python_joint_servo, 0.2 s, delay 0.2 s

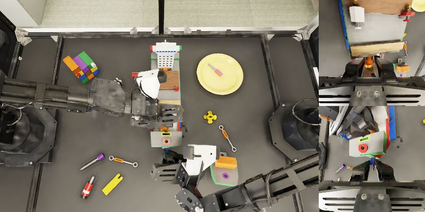R joints 28 28 7 -51 68 152, -70 -12 89, 65 33 -68, 1 -90 -43, 14. L joints 1 18 11 4 43 -92, 24 -8 83, 5 -32 -94, 1 -95 32, 22. Camera -119 9 684, 32 0 -95, -1 -100 -1
right.servo_j([0.496, 0.489, 0.120, -0.895, 1.194, 2.650])
right.gripper.move(0.014)
left.servo_j([0.021, 0.309, 0.194, 0.071, 0.749, -1.597])
left.gripper.move(0.022)

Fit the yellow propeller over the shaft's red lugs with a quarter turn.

right.servo_j([0.509, 0.494, 0.107, -0.888, 1.207, 2.649])
right.gripper.move(0.034)
left.servo_j([0.021, 0.309, 0.194, 0.070, 0.748, -1.597])
left.gripper.move(0.000)
